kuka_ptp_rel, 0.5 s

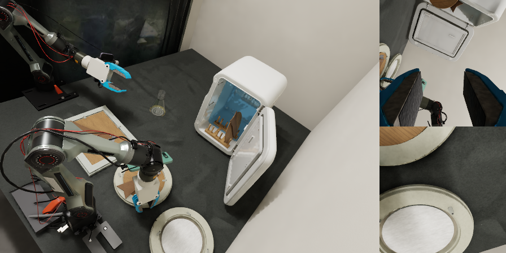R joints -31 74 -41 6 61 31, 198 -411 37, 7 -8 -99, 100 -3 7, 26. L joints 52 65 -20 51 -54 -15, 277 60 228, 54 -84 -1, 36 23 91, 49. Camera -44 -707 863, 52 50 -69, 83 -50 27

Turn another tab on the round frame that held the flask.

R: PTP_REL {A1 0.14, A2 0.38, A3 1.06, A4 0.09, A5 -1.47, A6 -0.05}
R: GRIP(24.9)
L: GRIP(49.7)
